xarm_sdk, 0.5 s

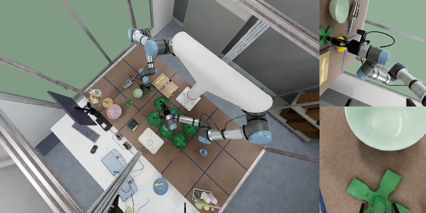R 281 -518 48, 0 0 -100, -31 -95 0, 47. L 347 -208 353, -41 -91 -9, 28 -22 94, 88. Camera 554 -51 1503, -13 -12 -98, -67 74 0
right.set_servo_cartesian([281.1, -518.3, 48.0, -180.0, -0.2, -17.8])
right.set_gripper_position(454)
left.set_servo_cartesian([347.3, -208.0, 352.8, 95.5, 19.8, -22.2])
left.set_gripper_position(850)

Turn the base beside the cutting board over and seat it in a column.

right.set_servo_cartesian([281.7, -519.2, 31.1, -180.0, -0.3, -17.8])
right.set_gripper_position(62)
left.set_servo_cartesian([347.6, -207.8, 352.6, 95.4, 19.9, -22.2])
left.set_gripper_position(849)
